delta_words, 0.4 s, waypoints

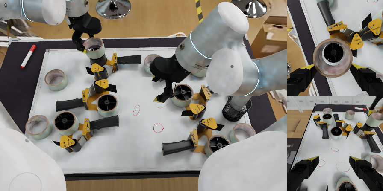R 41 718 452, -47 88 -2, -3 0 100, 86. L -238 768 724, 2 100 2, -30 3 -95, 83. Camera 894, 0 86 51, 100 0 0

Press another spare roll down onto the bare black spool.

R tipaway 0 open 1 L right 3 down 14 near 1 tipaway 0 close 35
